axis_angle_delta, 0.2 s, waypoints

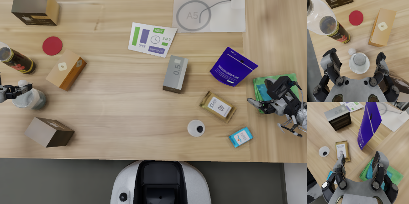R 478 -342 142, 57 59 -57, 72 -70 0, 84. L 509 527 154, 64 -14 -76, -27 -96 -5, 107. Camera 314 -8 866, 17 4 -98, 1 -100 -4

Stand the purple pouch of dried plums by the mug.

right position: 2.0 -0.4 0.5; rotation: 0.54 -0.79 0.29 5.2; gripper: 8.2
left position: 0.0 0.0 0.0; gripper: 10.8
